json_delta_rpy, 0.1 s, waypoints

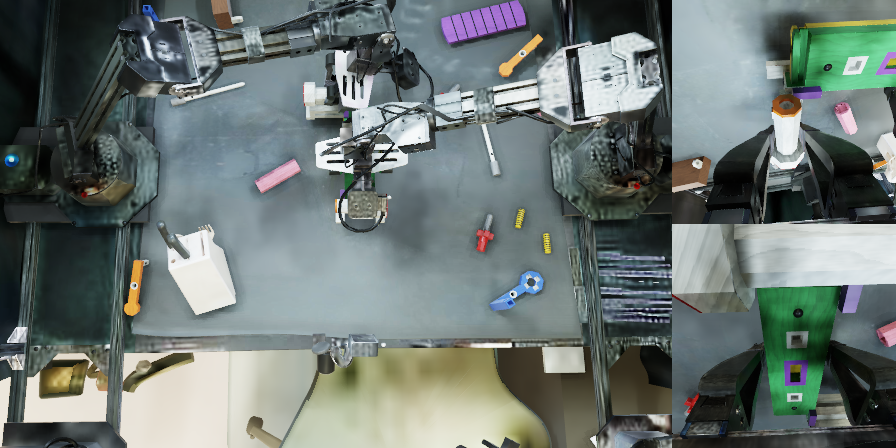R -2 -9 52, 0 0 -100, 0 100 0, 54. L 124 44 89, -8 33 -94, -100 0 9, 21. Camera -291 28 1039, 18 1 -98, -1 -100 -1

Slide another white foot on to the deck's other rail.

{"right": {"position": {"x": 0.0, "y": 0.0, "z": -0.3}, "rotation": {"roll": 0.0, "pitch": -0.1, "yaw": -0.2}, "grip": 0.20}, "left": {"position": {"x": -0.1, "y": -5.0, "z": 0.0}, "rotation": {"roll": 0.0, "pitch": -0.8, "yaw": -0.5}, "grip": 0.00}}
